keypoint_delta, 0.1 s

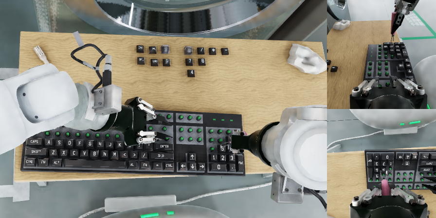R 294 751 187, 0 96 27, -100 0 -1, 14. L 169 806 213, 78 62 2, 3 0 -100, 23. Camera 1235, 19 94 30, 98 -19 0

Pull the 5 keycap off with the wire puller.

R501503499486500500514500500 L497513466501499501502499492
